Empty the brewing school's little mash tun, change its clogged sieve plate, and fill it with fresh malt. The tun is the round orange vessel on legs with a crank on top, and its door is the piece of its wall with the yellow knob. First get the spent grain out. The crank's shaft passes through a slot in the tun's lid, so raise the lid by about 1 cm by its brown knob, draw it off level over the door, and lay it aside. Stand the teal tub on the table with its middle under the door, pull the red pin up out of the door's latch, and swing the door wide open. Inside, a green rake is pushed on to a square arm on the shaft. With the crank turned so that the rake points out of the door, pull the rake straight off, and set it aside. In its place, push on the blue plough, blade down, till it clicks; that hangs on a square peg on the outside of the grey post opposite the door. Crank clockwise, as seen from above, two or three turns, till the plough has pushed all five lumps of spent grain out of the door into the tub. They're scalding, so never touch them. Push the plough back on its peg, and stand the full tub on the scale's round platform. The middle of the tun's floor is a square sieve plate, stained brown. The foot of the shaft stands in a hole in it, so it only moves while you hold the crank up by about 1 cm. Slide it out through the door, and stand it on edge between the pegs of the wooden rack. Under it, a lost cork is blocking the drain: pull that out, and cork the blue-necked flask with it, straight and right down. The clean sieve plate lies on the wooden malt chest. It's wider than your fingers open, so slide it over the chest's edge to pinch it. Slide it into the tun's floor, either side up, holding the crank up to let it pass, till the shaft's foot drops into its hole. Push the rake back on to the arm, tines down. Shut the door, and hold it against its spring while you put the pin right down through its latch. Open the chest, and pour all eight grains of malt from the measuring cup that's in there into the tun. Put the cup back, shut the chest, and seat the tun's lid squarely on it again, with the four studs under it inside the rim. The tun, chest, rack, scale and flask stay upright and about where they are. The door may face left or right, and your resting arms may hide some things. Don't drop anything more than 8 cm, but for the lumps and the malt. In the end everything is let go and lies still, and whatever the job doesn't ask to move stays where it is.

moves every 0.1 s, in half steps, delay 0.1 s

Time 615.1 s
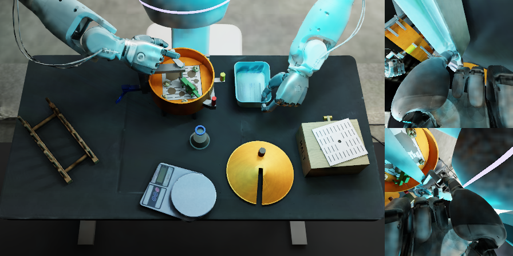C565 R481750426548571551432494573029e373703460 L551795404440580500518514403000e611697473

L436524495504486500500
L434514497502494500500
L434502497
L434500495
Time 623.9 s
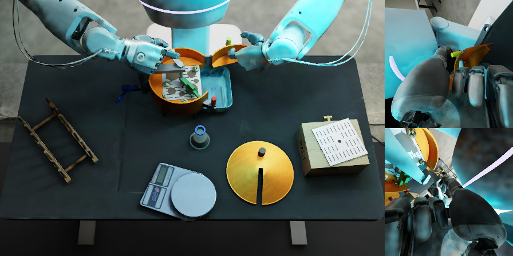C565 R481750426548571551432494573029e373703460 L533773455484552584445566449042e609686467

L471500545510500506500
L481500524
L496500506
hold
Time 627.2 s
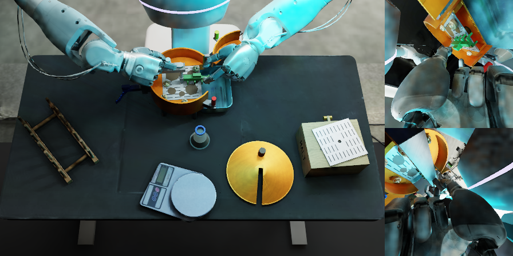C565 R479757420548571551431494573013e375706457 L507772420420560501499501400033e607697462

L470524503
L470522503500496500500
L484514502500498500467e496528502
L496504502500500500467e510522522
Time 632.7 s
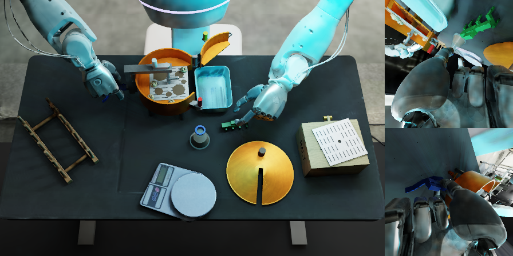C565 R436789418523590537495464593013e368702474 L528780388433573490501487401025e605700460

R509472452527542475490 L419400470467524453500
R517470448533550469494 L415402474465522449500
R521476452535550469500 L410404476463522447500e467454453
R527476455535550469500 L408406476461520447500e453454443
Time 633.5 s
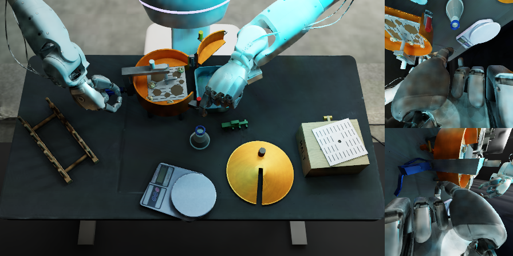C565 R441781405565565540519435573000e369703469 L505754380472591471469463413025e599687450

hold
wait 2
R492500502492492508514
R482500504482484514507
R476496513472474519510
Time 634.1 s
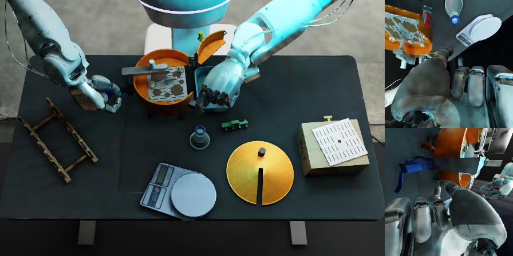C565 R439781405559571539518441579007e369702471 L505754380472592471468463413025e598686449

R474496521465466525509
R475498527461464527514
R479498534459464527511
R483502534461468525511
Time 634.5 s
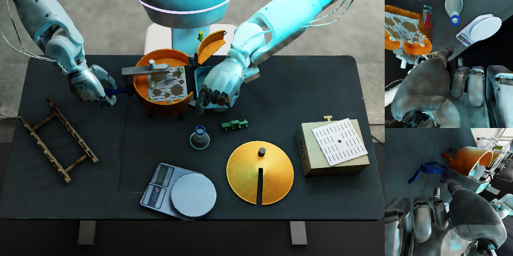C565 R434781410532591527503471595021e367699478 L505754380472592471468463413025e598686449

R487508532463470523507
R491510524474478517500
R494510518482486512500
R498506508492492506500
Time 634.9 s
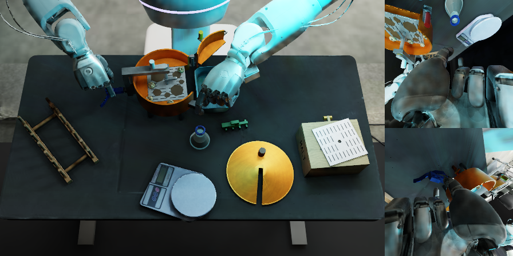C565 R431782415515598510489492599028e365698485 L505754380472592471468463413025e598686449

hold
hold
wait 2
R508514502
R514528502
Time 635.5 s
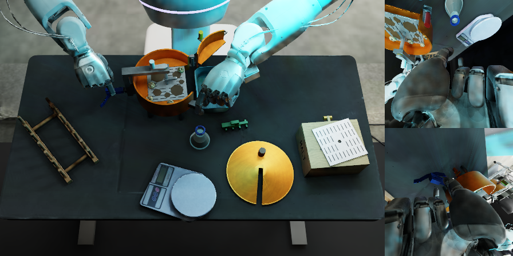C565 R432784415514598510488491599028e365698485 L505754380472592471468463413025e598686449

R516532502
R516530502
R508516500498500500471
R502504498498500500471
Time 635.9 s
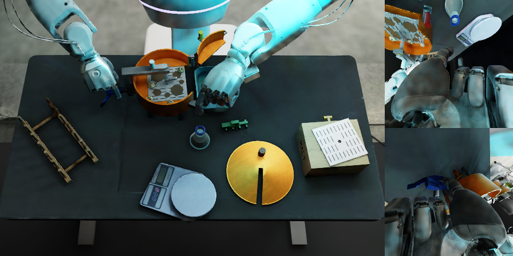C565 R435789416514598510488492599012e366700481 L505754380472592471468463413025e598686449

R500500500500502500491
R500500500500502500491
R500500500500500500491
hold
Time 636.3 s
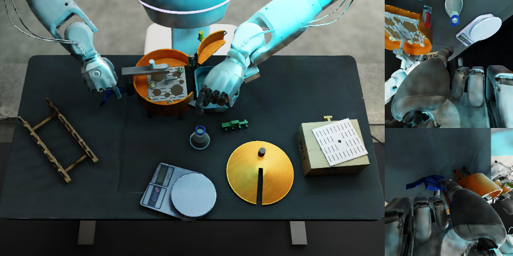C565 R435789416514598510488492599012e366700481 L505754380472592471468463413025e598686449

R510500502
R518500504500502500491
R516500504
R516500504500502498491
R522500504
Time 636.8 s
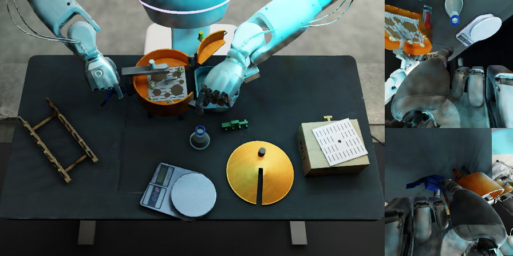C565 R436789416513599508491493599012e366701479 L505754380472592471468463413025e598686449

R524500507
R524500511502500498491
R524500511
R524500511502500496492
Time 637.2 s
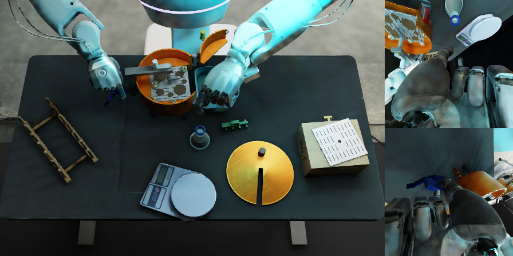C565 R439789416513599508492493599011e367702478 L505754380472592471468463413025e598686449

R522500508
R520500508
R518500510502500496492
R518500510
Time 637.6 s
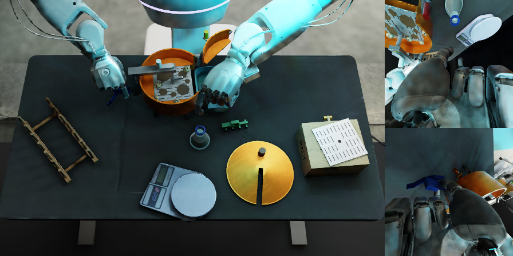C565 R442789416513599507494493600011e367702476 L505754380472592471468463413025e598686449

R518500508
R518500508502500498492
R516500508
R514500508
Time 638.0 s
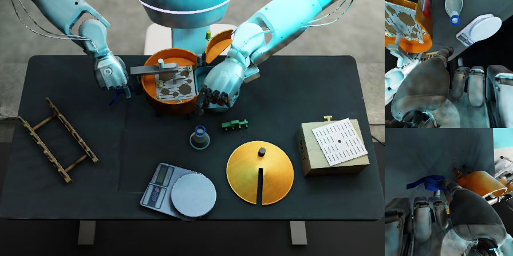C565 R443789417513599507495493600011e368703475 L505754380472592471468463413025e598686449

R514500508
R516500508
R518500508502500496492
R518500508
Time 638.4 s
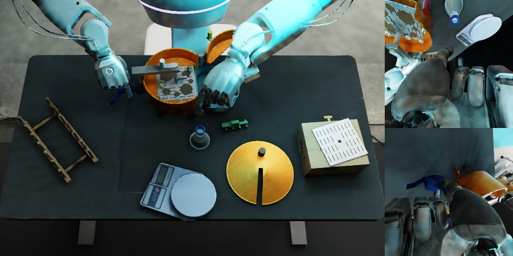C565 R444789417513599507495494600011e368703475 L505754380472592471468463413025e598686449

R516500508
R516500510
R516500508
R514500508
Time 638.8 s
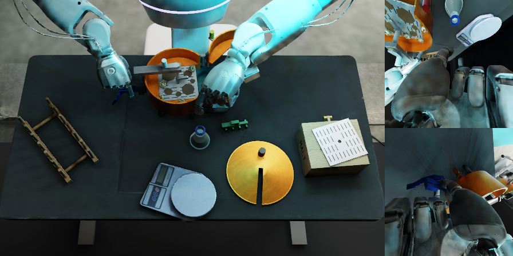C565 R446789417513599507495494600011e368704474 L505754380472592471468463413025e598686449

R510500508
R508500506
R510500506
R510500508
R508500508
R508500506
R508500506
R512500508
R516500508
R516500508
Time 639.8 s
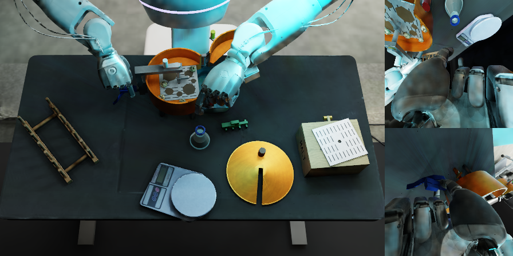C565 R447789417513599507496494600011e368704473 L505754380472592471468463413025e598686449

R516500508
R516500508
R512500508
R510500506
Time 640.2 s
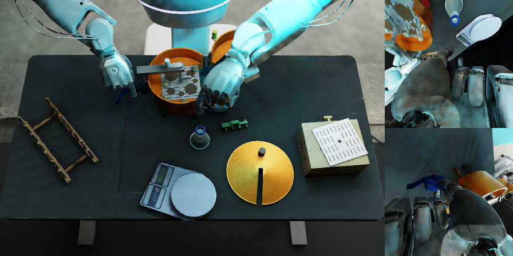C565 R448789417513599507495494600011e369704473 L505754380472592471468463413025e598686449

R506500506
R504500506
R502500506
R502500506
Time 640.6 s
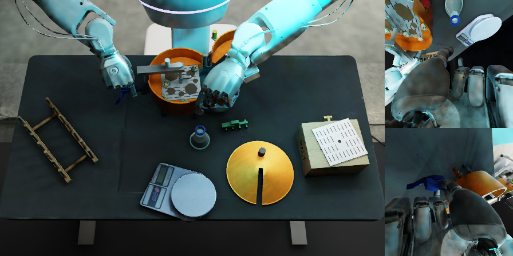C565 R448789417514599507495494600011e368704473 L505754380472592471468463413025e598686449

R502500506502500498514
R502500506502500498509
R502500504
R502500504
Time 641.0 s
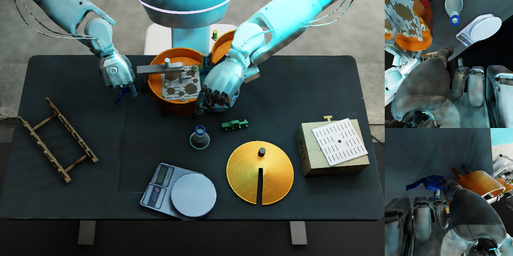C565 R448789418515599507495493600016e368704473 L505754380472592471468463413025e598686449

R502500504
R502500504
R500500502498500496500
R498500498494500494500
R496502498492498492500
R496500496490498490500
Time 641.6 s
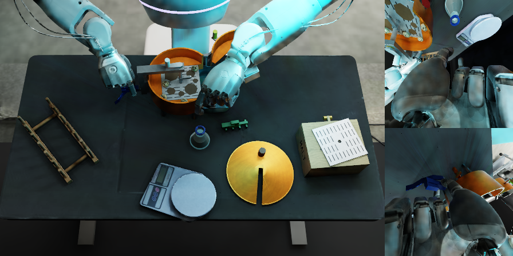C565 R448789418519598504494497600016e368704475 L505754380472592471468463413025e598686449

R496500496494500496483
R498500498498500500483
R498500500500500500490
R498500500500500500490
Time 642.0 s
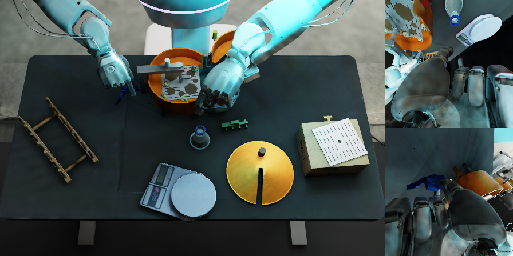C565 R447789417521598502494499600013e367703476 L505754380472592471468463413025e598686449

R500500500500500500490
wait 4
R496500500
R494500500
R492500500
R492500500
R494500500
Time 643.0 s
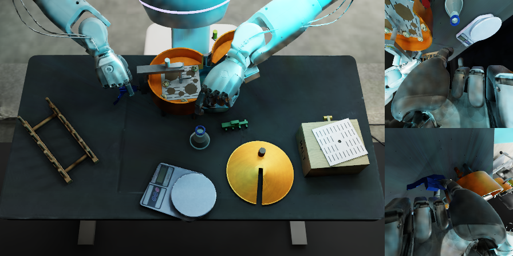C565 R446789417521598502494499600013e367703477 L505754380472592471468463413025e598686449

R496500500
R494500500
R492500500
R494500500
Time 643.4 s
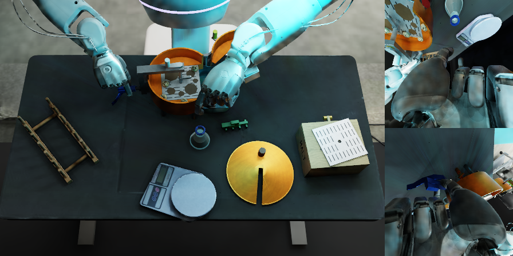C565 R444789417521598502494499600013e367702478 L505754380472592471468463413025e598686449

R494500500
R492500500
R494500500
R496500500
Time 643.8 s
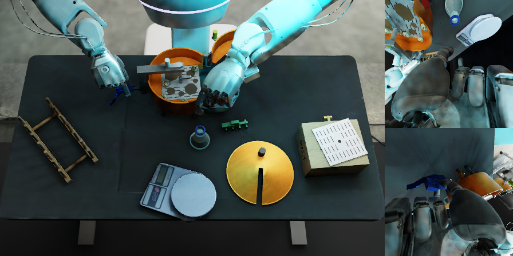C565 R443789417521598502494499600013e367702479 L505754380472592471468463413025e598686449

R494500500
R492500500
R492500500
R494500500
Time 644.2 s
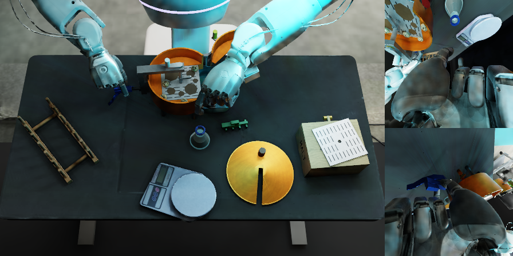C565 R441789417521598502494499600013e366701480 L505754380472592471468463413025e598686449

R496500498
R494500498
R492500500
R492498498
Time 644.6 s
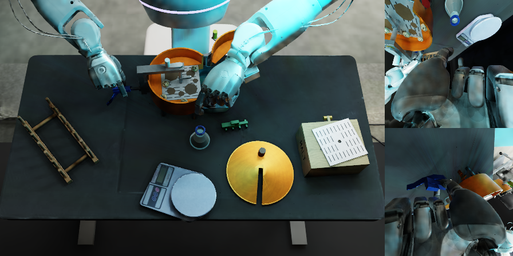C565 R440789417521598502494499600013e366701481 L505754380472592471468463413025e598686449

R494498498
R494500498
R494500498
hold
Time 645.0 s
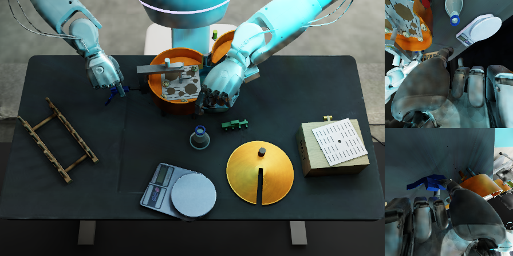C565 R439789417521598502494499600013e366700481 L505754380472592471468463413025e597686448

hold
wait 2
R490494498 L482486498492504490500
R480490498 L466470493486508480500
R488488482510514490490 L446456491479512472500
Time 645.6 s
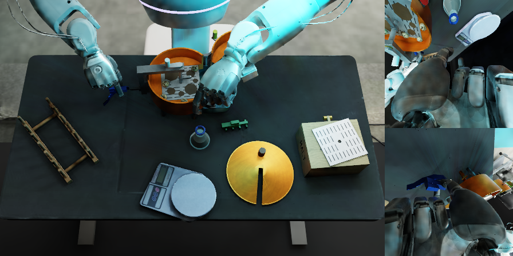C565 R437788416521598502493499600013e366700482 L501751380478592467463461416025e594683445

R499486468520528478490 L434450491473514465500
R509482456529538471490 L444466495479510474500
R517480450537546465490 L458482497484506482500
R525480451537548463490 L480492500492502490500e484510488
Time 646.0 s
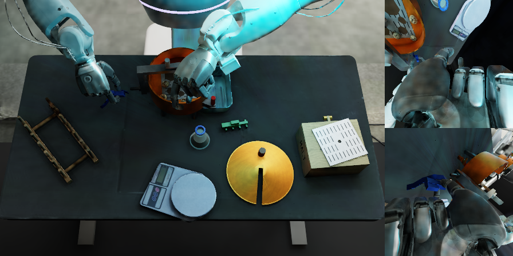C565 R438785408545588514520475595013e367701478 L490744378494588453448457426025e586679439

R531480455537548463490 L494496500e504520498
R535480455537548465490
R537480455539548465490
R539480457539548463490
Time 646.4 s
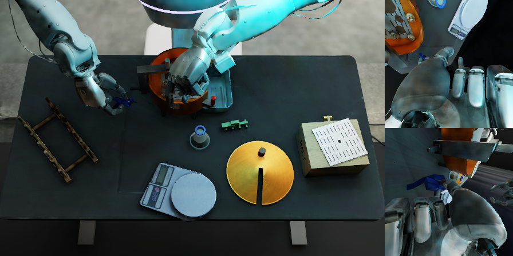C565 R446780398573567514540441570013e369704471 L489744378495588453448457426025e585680438

R541480459539548465490
R541480459541548465490 Le508520502
R541480459541548465490 Le510524504
R543480461541548467490
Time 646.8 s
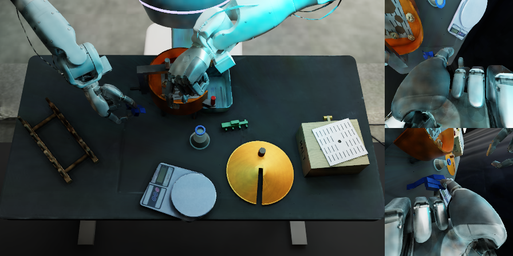C565 R456775389591541499539413531013e373706463 L489744378495588453448457426025e585682438

R543478461543548469490e519498460
R543478461545546469490e523494456
R543474459545544469490
R547476467549544471490 Le510526504
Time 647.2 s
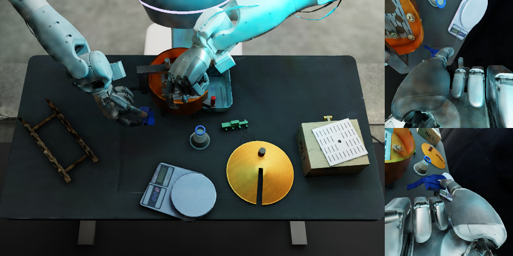C565 R465769380594521475519403487013e377708455 L489744378495588453448457426025e586683438

R549478473551542471490 Le510528504
R548478479551540471490
R550478483553538471490e527502465
R552480487555538471490e529500465
